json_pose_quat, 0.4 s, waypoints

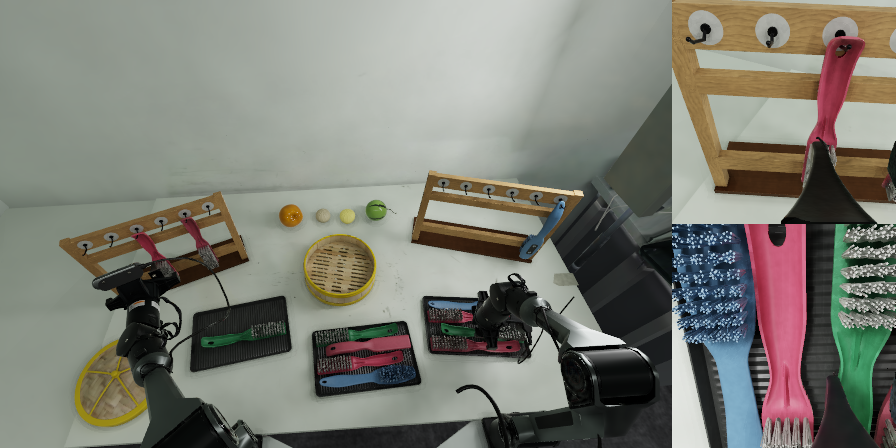R 241 -305 44, 5 -3 -100, -99 14 -5, 29. L 346 508 259, 87 38 -31, 40 -92 0, 39. Camera -71 74 926, 62 -2 -79, -6 -100 -2
{"right": {"position": [0.241, -0.305, 0.044], "rotation": [0.009, -0.655, 0.755, -0.025], "gripper": 0.029}, "left": {"position": [0.346, 0.508, 0.259], "rotation": [0.122, -0.793, -0.166, -0.574], "gripper": 0.039}}

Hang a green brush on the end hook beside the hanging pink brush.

{"right": {"position": [0.244, -0.308, 0.025], "rotation": [-0.016, -0.654, 0.757, -0.007], "gripper": 0.030}}
